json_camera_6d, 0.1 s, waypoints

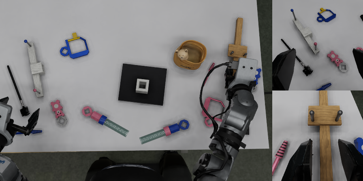R 287 -64 1027, 11 -62 77, 99 14 -3, 35. L -284 39 885, 29 -65 70, 94 32 -9, 80. Camera 1028, 0 -18 -98
{"right": {"position": [0.287, -0.064, 1.027], "rotation": [0.089, -0.769, -0.633, 0.990, 0.140, -0.030], "gripper": 0.035}, "left": {"position": [-0.284, 0.039, 0.885], "rotation": [0.165, -0.685, -0.709, 0.942, 0.324, -0.094], "gripper": 0.080}}

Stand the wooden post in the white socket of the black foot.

{"right": {"position": [0.289, -0.070, 1.040], "rotation": [0.096, -0.771, -0.630, 0.989, 0.144, -0.025], "gripper": 0.034}, "left": {"position": [-0.284, 0.039, 0.885], "rotation": [0.165, -0.685, -0.709, 0.942, 0.323, -0.094], "gripper": 0.080}}
